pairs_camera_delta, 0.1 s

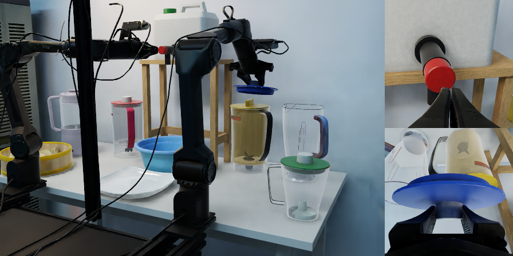R 207 -150 1286, 35 62 70, -85 -10 52, 38. L -129 -262 1317, 66 -15 74, 75 11 -65, 0. Camera 421, -1 -98 -18

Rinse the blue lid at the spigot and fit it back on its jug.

R: position x=+35 y=+5 z=+3 rotation rx=-1.5 ry=+3.0 rz=+0.4 grip=-38 | L: position x=+0 y=+0 z=+0 rotation rx=+0.1 ry=+0.0 rz=+0.1
